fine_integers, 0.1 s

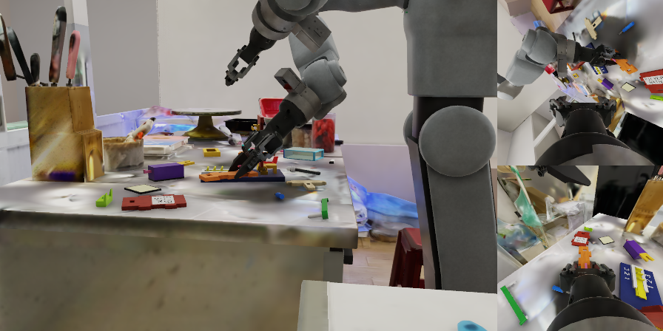R 450 162 48, 62 44 -65, 58 -81 0, 37. L 439 141 261, 46 -78 -43, 46 62 -64, 98. Camera 256 1110 236, 17 -97 -18, -99 -17 0
44968,16244,4792,-25181,-8057,-11544,3656,43903,14115,26130,2829,21964,-11089,9849

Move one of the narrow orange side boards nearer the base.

45735,15378,4016,-25233,-8028,-11560,0,43913,14124,26141,2821,21972,-11094,9956
